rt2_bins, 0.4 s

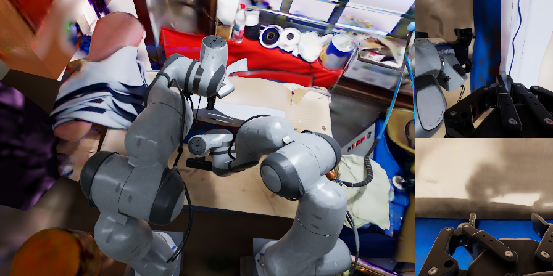R 484 84 23, 41 -6 -91, 13 99 -1, 88. L 548 67 286, 0 0 -100, 100 -7 0, 9. Camera -25 55 1163, 44 2 -90, 7 -100 1

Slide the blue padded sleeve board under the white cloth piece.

0 139 122 128 128 125 132 0 128 128 128 128 128 128 254
